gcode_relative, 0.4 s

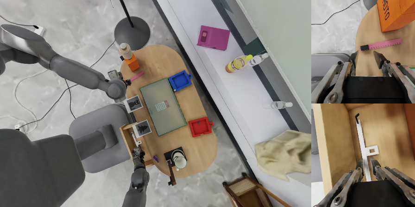R 162 -173 -94, -7 35 -94, 99 -4 -9, 23. L 284 322 63, 2 37 -93, 100 -2 1, 46. Camera 411 54 841, 2 6 -100, 93 -37 0

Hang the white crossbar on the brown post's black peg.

T1 G91 G1 X6.0 Y0.0 Z-1.1 A0.1 B-3.9 C0.0 S22.8
T2 G91 G1 X0.0 Y0.0 Z0.0 A0.0 B0.0 C0.0 S46.1
